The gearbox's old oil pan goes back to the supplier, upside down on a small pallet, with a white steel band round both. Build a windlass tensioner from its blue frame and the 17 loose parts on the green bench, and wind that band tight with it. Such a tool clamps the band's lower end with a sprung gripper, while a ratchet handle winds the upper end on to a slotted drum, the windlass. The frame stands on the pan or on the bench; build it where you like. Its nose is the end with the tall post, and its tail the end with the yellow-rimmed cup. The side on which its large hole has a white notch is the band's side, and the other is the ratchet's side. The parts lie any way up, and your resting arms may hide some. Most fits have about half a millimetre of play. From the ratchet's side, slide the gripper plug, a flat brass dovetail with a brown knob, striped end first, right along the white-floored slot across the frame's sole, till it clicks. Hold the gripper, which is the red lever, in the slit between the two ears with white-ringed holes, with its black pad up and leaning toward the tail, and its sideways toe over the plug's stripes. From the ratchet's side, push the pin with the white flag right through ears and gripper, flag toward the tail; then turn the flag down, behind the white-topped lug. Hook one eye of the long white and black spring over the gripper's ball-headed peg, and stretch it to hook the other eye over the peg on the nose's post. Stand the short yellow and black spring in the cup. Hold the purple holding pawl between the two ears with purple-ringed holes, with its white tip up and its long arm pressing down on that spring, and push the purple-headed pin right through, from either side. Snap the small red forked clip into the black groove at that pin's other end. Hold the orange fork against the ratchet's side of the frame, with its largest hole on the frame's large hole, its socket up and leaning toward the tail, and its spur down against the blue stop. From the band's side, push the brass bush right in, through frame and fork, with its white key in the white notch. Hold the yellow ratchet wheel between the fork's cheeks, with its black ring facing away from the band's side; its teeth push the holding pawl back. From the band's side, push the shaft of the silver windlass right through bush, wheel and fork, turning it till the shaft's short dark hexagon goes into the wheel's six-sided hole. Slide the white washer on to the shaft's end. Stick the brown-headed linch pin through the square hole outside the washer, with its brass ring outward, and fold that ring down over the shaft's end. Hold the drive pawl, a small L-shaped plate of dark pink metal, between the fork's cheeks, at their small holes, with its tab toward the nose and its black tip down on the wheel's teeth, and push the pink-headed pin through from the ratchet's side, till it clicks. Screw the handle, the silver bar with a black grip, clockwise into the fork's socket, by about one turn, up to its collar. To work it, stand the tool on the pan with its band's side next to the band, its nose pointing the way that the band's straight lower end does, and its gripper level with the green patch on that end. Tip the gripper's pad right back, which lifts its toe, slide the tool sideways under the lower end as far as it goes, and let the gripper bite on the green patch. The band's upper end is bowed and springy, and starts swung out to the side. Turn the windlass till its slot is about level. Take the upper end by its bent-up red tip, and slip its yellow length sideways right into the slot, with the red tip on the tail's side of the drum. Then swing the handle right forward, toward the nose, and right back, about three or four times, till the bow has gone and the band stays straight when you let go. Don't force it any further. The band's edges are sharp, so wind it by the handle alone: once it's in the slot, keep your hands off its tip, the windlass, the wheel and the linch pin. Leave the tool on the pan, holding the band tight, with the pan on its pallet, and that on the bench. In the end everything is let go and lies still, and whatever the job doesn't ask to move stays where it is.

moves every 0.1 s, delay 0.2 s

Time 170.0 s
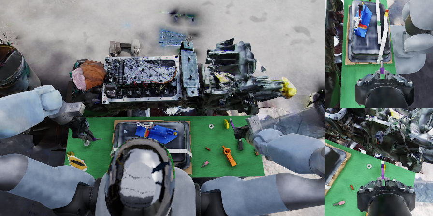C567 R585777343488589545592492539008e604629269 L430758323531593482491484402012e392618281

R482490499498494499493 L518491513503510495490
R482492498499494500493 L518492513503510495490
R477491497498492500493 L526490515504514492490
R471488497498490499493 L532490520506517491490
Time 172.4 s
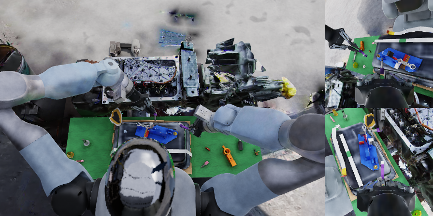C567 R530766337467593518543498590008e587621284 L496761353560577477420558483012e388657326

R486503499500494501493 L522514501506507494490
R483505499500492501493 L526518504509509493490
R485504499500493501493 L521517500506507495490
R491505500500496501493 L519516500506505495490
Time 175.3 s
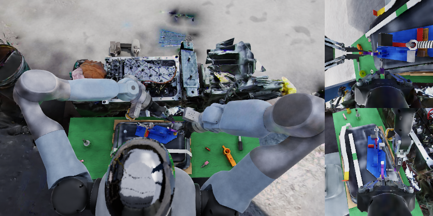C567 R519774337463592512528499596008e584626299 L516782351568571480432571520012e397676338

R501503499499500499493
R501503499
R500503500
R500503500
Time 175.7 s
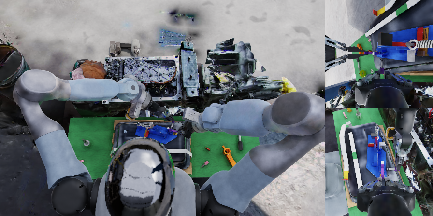C567 R520775336464592511528500596008e584627300 L516782351568571480432571520012e397676338

R500503500
R500503500
R500503500
R500503500
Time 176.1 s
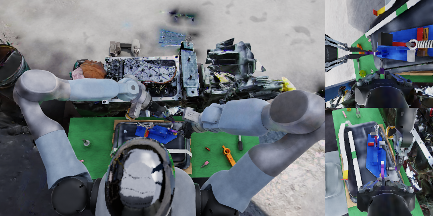C567 R520776336464593511528500596008e584627301 L516782351568571480432571520012e397676338

R500504500
R499504499
R499504499
R499504500
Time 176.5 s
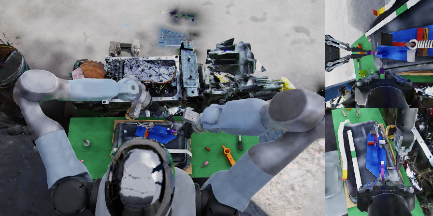C567 R520778336464593511528500596008e583628302 L516782351568571480432571520012e397676338

R500504500
R500504500
R500504500
R500502500
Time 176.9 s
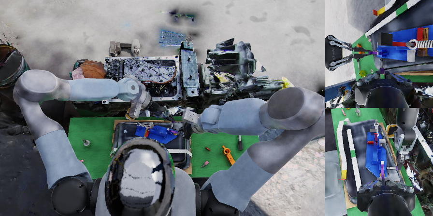C567 R520779336464593511528500596008e583629304 L516782351568571480432571520012e397676338

hold
hold
hold
hold
hold
hold
hold
R500501499
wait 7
L499499499
L499498498
L499498497
L499500498
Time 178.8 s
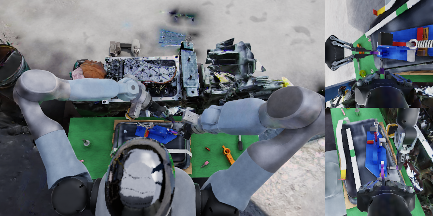C567 R520780336464593511528500596008e583630305 L516781351568571480432571520012e397675338

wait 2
L498501498
L498501497
L498501496
L498501495
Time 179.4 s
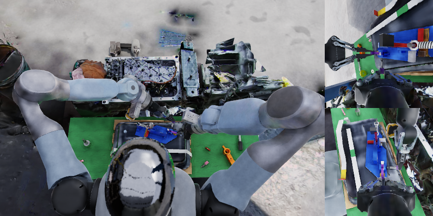C567 R520780336464593511528500596008e583630305 L516781351568570480432571520012e397675338

L498501495e503493500
L497501496e503492500
L497501495
L498501495
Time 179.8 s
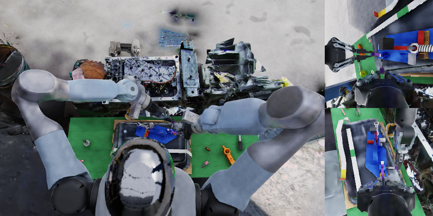C567 R520780336464593511528500596008e583630305 L516781350568570481432571520012e397674338

L498501495
L498501495
L498501494
L498500494
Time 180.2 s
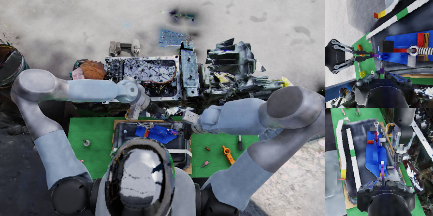C567 R520780336464593511528500596008e583630305 L516781349568571481432571519012e397673338

L498500494
L498500493e502494499
L498500492e502493499
L497501491
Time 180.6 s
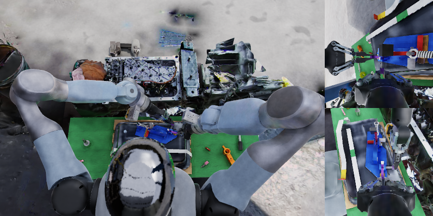C567 R520780336464593511528500596008e583630305 L515781348568571481432571519012e397673337

L498500490
L498500488
L497500487
R501501502 L497500487
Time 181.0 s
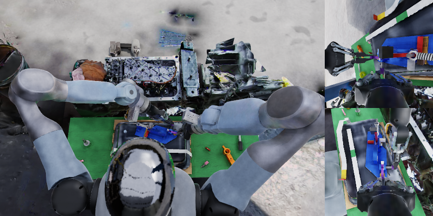C567 R520780336463592510528500596008e583630305 L515781347568571482432571520012e397671337

R502501503 L498501487
R502501503 L498501486
R503500503 L498501485
R503500503 L498501484498502500490
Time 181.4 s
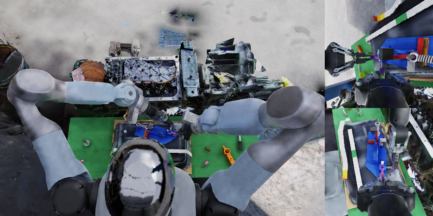C567 R519780335463592510527501596008e583630305 L514781347569571483432571520012e396671337

R503501504 L500500500500500500490
R503500505 L500500500
R503500505
R503500505
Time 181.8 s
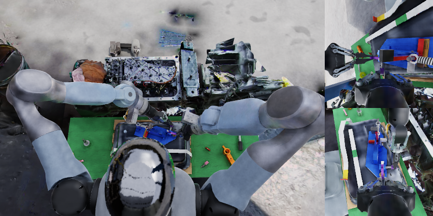C567 R519780335463592510527501596008e583630305 L514781346569571483432571520012e396671337

R503500505
R503500505 L501501499498504500490
R503500505 L503501500497507500490
R503500504 L502501501498505500490
R503500504 L501501501
R502500504
R502500504
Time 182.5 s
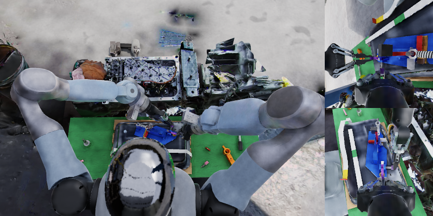C567 R519780335463592510527501596008e583630305 L515781346567570477433571522012e398671338

R502500504 L500500499
R502500504 L500500498
R502500504 L499500497
R502500504 L499500496e503494500
R502500504 L499500495e504493500
R502500504 L498500494
R502500504 L498500493
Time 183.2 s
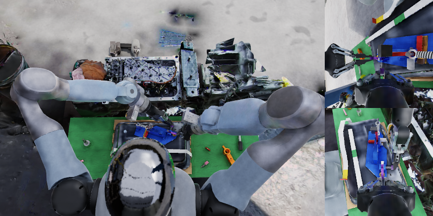C567 R519780335463592510527501596008e583630305 L515781346568570478433571522012e398671338

R502500504 L498500492
R502500504 L497501491
R502500504 L497501490
R502500504 L497500490e503494499
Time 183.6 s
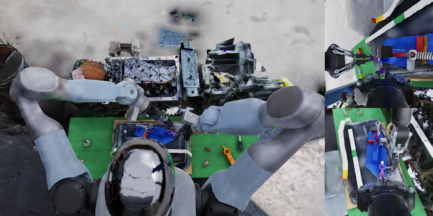C567 R519780335463592510527501596008e583630305 L514781345568570478433571522012e399670338

R502500504 L497500489e503493499
R502500504 L497501490
R502500504 L497501490
R502500504 L497501489
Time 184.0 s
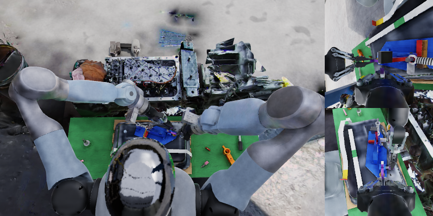C567 R519780335463592510527501596008e583630305 L514781344568570479433571522012e399668337

R502500504 L497501489
R502500504 L497500491
R502500504 L497501490
R502500504 L498501492
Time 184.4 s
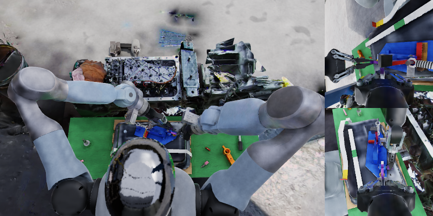C567 R519780335463592510527501596008e583630305 L513781342568570478433571522012e398668337

R502500504 L499500495
R502500504 L499500495
R502500504 L499500495
R502500504 L499500496
R502500504 L499500496
R502500504 L499501495
R502500504 L499501495
R502500504 L499500496
R502500504 L499500496
R502500504 L499500495
R502500504 L499500495
R502500504 L499501496
R502500504 L499501496
R502500504 L499500496
R502500504 L499500496
R502500504 L499500495
R502500504 L499501495
R502500503 L499501496
R502500503 L499500496
R502500503 L499500496
R502500503 L499500496
R502500503 L499501495
R502500503 L499501495
R502500503 L499500496
R502500503 L499500496
R502500503 L499500496
R501500502 L499501497
R500500500500500500493 L499501499
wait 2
R500500500500500500514 L500500498500500500514
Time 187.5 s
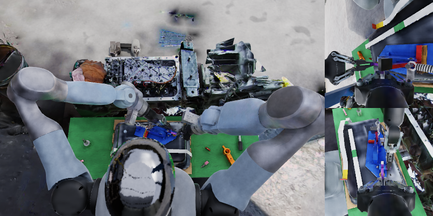C567 R519780335463592510527501596008e583630305 L513781341568570478433571522012e398668337

R500500500500500500508 L500500498500500500509
R500500500500500500506 L499501499500500500507
R499500498 L499501502
R498500498 L499501503
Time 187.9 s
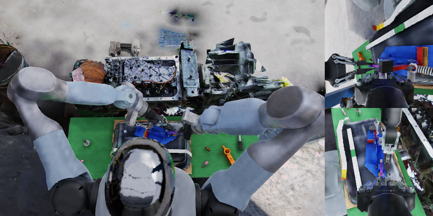C567 R520780336464593510528500596015e583630305 L513781340567570477434571522020e398668337

R498500498 L499501503
R499500498 L499501503
R499500498 L499501503
R498500498 L499501503
R498500498 L500500502
R498500498
R498499498
R498499498
R499500498
R499500498
R499499498
R499499498
R499500498
R499500498
R499500498
R499500498
R499500498
R499499498
R499499499
hold
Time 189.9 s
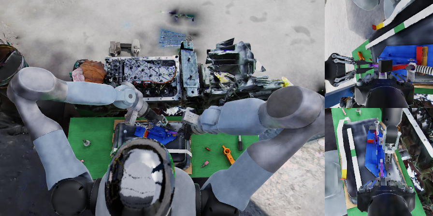C567 R520780336463593510527500596015e583630305 L513781341568570477433571522020e398668337

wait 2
R501495500 L494495502
R503490499 L489489504
R507489499 L483481506502504498500
R509491498499501499500 L481476505504507496500
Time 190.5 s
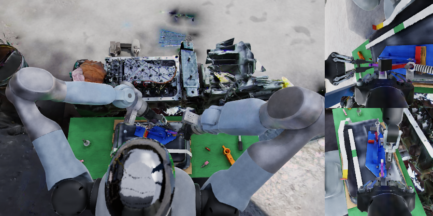C567 R520778335463592510527501596015e584629303 L511779342568570478433571522020e396667335

R513493497499502499500 L480474507506510494500
R515494496498503499500 L481473506507513492500e485490486
R520503494497505497500 L484473508508513491494e489490488
R524511494497507496500 L482475508508513492494
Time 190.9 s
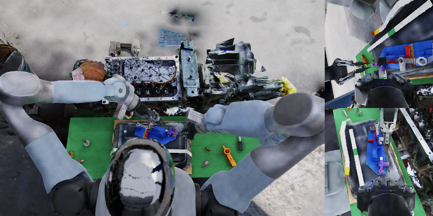C567 R525775334464593509529502596015e585627298 L503769343570566472445574537020e388664329

R526517492497508496500 L483476507508512491495
R527519490496508496500 L486475508508512490500e495490491
R527520489496507496500 L487475507508512490500e501485494
R527520491497507495500 L485478508510512491500
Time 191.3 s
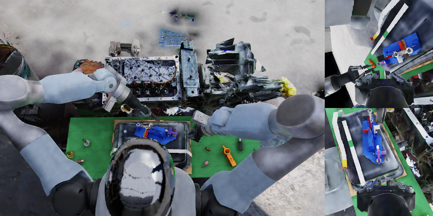C567 R535781332470595508539504592015e587627298 L497758345573560466464575555014e384662325

R528520493498507495500 L486479506509512490500
R528519493498507495500e509511505 L487478506509512489500e498494495
R528519492498506494500 L489478506509511489500e500494496
R528519493498506494500 L487480506509511490500
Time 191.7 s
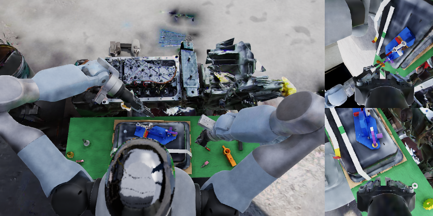C567 R545788328478597508548504588015e589631301 L492749346575553460487570570014e382659322

R527519493498505495500 L489481505509510490500
R524517494499505495500 L491483506508508490500
R518512496500503496500 L494488503505506493500
R512511496499502498500 L494490503505506493500
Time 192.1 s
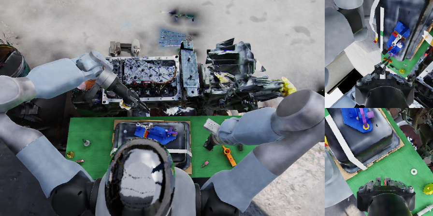C567 R556795326486599508554501584015e591635303 L487741348576548456508561579014e381659321

R510512498499502498500 L493489502506507492500
R509512500 L493490504505506493500
R505507500 L496494503503503496500
R503506501 L497496502503503497500
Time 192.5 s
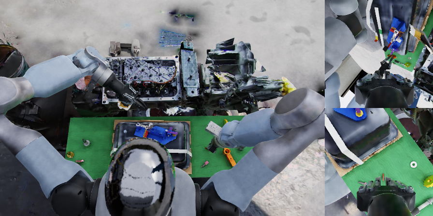C567 R560800324488599507556501583015e592638306 L485736348576544453521553582014e380660321

R502506501 L496496500503503496500
R502507501500501499500 L497495501503503496500
R501506502 L497496501502503497500
R501505501 L497496501502503497500
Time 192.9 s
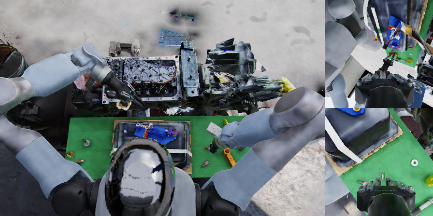C567 R560802324489599507557501582015e593640307 L484734349577542452526548584014e380661320

R501505501 L497497501502503497500
R501505502 L497497501502502497500
R501503502e505505500 L498499501
R501501502e504503498
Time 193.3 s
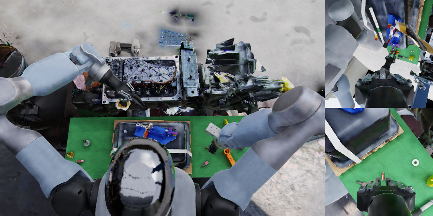C567 R560804324489599507557501582015e593642309 L483732349577540450532544584014e379662321

R501501502
R501500502
R501500502
hold
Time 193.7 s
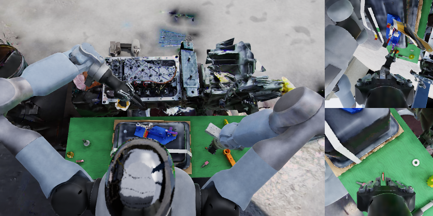C567 R560804325489599507557501582015e594643309 L482732349577540450532544584014e379662320

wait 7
R500502501
R499504501501501500500
R499505501
R497504500
R498504501
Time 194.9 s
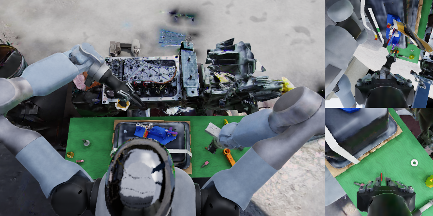C567 R560805325490599508558499582015e594644309 L482732349577540450532544584014e379662320

R498505501500501500500
R498506501
R498505500
R499504500
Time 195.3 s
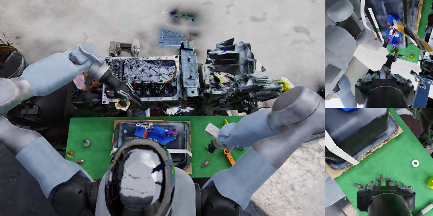C567 R560807326490599508558499581015e594645311 L482732349577540450532544584014e379662320

R499505501
R499504501
R499503500
R499503500
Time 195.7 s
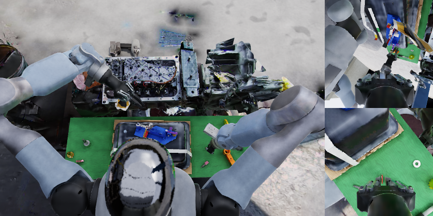C567 R560809326490599508558499581015e594647312 L482732349577540450532544584014e379662320

R499503500
R499503500
R499503500
R499503500
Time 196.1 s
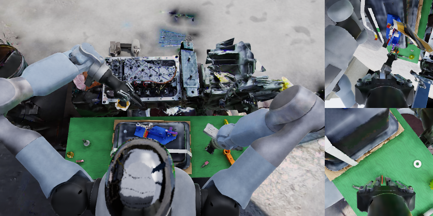C567 R559810326490599508558499581015e594648313 L482732349577540450532544584014e379662320

hold
hold
hold
hold
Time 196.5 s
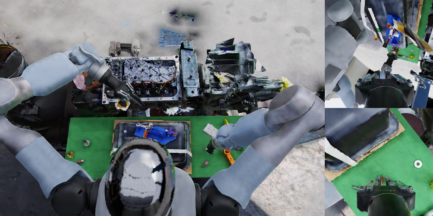C567 R559811326490599508558500581015e594649313 L482732349577540450532544584014e379662320

R500500500500501500485
R500500500500501500485
R500500500500500500491
hold
hold
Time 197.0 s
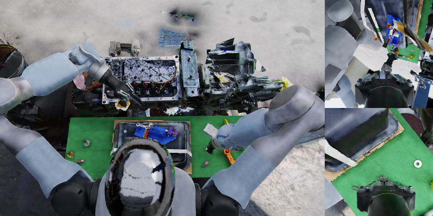C567 R559811326490599508559499581002e594648313 L482732349577540450532544584014e379662320

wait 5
R500492499 L501500499
R500484499 L502501498
R496472500501497501499 L503501498
R493466500501494503498 L503501497
R488464502502490506499 L503502497
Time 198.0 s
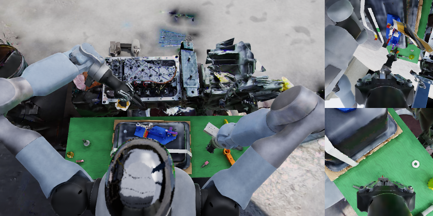C567 R559805327489599508558500582002e594643309 L483733349577540450532544584014e379662320

R486465504503487507499 L504502497
R490477503502491505499 L503501498
R490477504503490505499 L503500497
R486472503504486507499 L503501497
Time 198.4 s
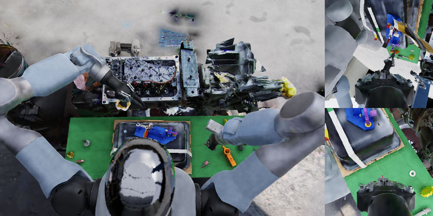C567 R554792328480598508545502589002e593633299 L484733349577540450532544584014e379662321

R490479504503491505499 L503500498
R490479504503492505499e504492479 L503500498
R485473504505487507499e505491474 L504501497
R482468508507485508499 L504501497
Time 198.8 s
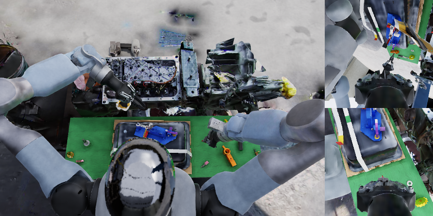C567 R549783328470595508529502596002e593628292 L484734348577540450532544584014e379662321

R483469507507485508499 L504501497
R483470508508486508499 L504501497
R483471508508486508499 L504501497
R481472507508486509498 L504501497
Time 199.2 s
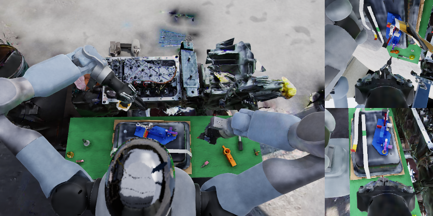C567 R542771330457590509507494600002e595625283 L485734348577540450532544584014e379662321

R481473509509486509498 L504501497
R489484506515477503498 L504501496
R497494504522467497498 L504501497
R498497502524464497498e521516486 L504501497
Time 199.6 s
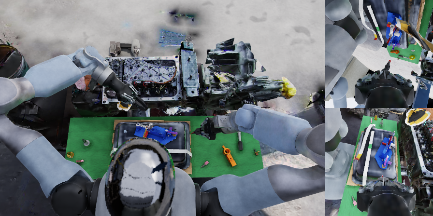C567 R535762332447584508481479596003e599627276 L486735347577540450532544584014e380662321

R497497501524464497498e528523482 L504501497
R497497502524464497498 L503501497
R496497502523464497498 L503501497
R497497501523464497498 L503501497
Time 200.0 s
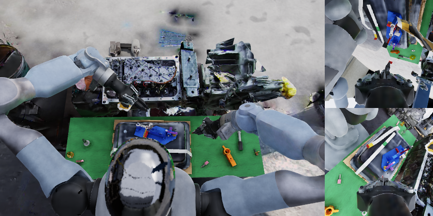C567 R536762332447584509435453559003e608635270 L487735346577540450532544584014e380663321

R497497502524464497498e528538481 L503500497
R497497502524464497498 L503500498
R496496501523464497498 L503500498
R486486503518474503498e512523491 L503501498
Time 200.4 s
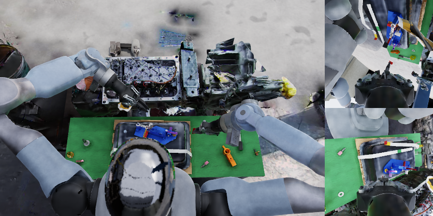C567 R536762332447585509415447499002e617647264 L488735346577540450532544584014e380663322

R476476506512483509498e503506498 L503501497
R477475507511486509498 L503501497
R477477508511487509498 L503500497
R474479507511487509498e499498509 L503500498
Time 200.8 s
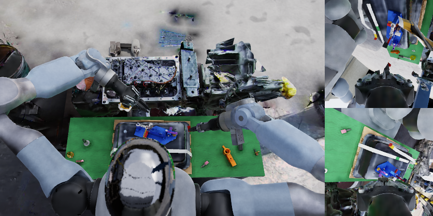C567 R529755334438578509426446461002e622655262 L488736345577540450532544584014e380663322

R473480507512487509498e494486514 L503500498
R474483506512488508498 L503501498
R472484506512488509498 L503501497
R470484506513488509498e497497518 L503501497
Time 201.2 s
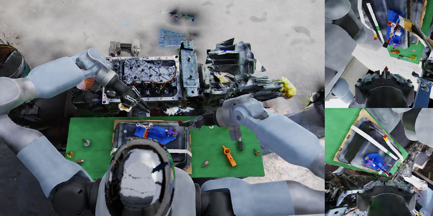C567 R518747337427567509442446439002e622656266 L489736345577540450532544584014e380663322

R470486506513489509498e496496521 L503500497
R482493502507494505498 L502500498
R484496502506495504498 L502500498
R480494504509494505498 L502500498
